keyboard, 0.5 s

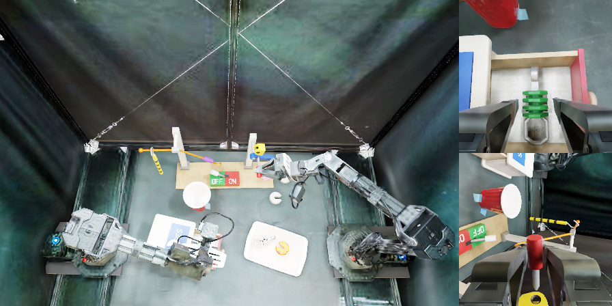R 112 954 409, -90 43 -1, -43 -90 0, 15. L -70 1155 205, 2 89 46, 97 10 -23, 38. Camera 1242, 2 89 45, 100 -2 0

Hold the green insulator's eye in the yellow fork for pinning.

R> x15 L> d1 f7 x4
